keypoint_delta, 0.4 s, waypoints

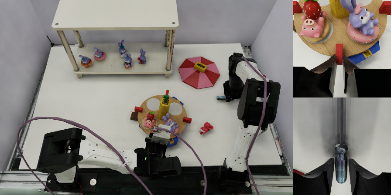R 387 915 569, 32 95 1, -2 2 -100, 26. L 36 848 329, 19 37 91, 97 5 -22, 12. Camera 942, -1 85 53, 100 1 0

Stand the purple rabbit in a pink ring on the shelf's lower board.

R498469492500503512504496464 L456494519555498470583500478
